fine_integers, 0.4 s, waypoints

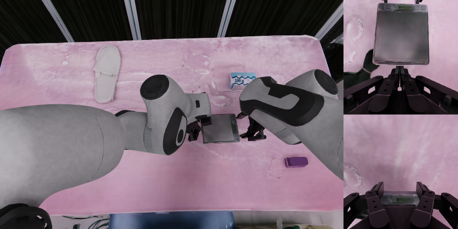R 488 -230 81, -1 33 -95, -99 -12 -3, 58. L 469 -71 94, 3 -35 -94, -99 -14 2, 1. Camera 216 -15 858, 37 4 -93, 5 -100 -2
48756,-23003,8090,-21655,19011,3336,5789,46947,-7119,9400,21652,-18762,3747,143

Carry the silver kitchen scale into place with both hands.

42231,-10315,9136,-21046,19447,3969,5778,41391,-462,10538,20861,-19216,4177,83
